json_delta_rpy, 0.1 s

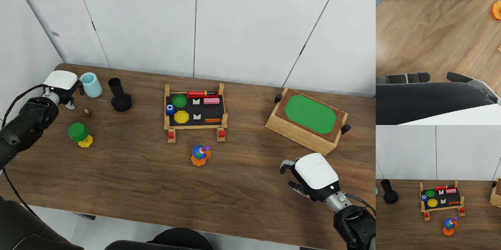R 307 -277 96, 3 36 -93, 74 62 26, 27, tips -55 130 170, -52 174 165, -39 119 98, -57 126 97, -77 128 95. L 504 447 84, 4 -16 -99, 99 -15 6, 43, tips 59 121 172, 54 185 164, 41 124 102, 57 127 101, 77 129 98. Camera 37 -9 846, 48 6 -88, 13 -99 0

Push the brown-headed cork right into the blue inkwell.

{"right": {"grip": 0.33}, "left": {"position": {"x": -2.1, "y": -1.8, "z": -12.3}, "rotation": {"roll": -1.5, "pitch": 1.3, "yaw": 2.3}, "grip": 0.41}}
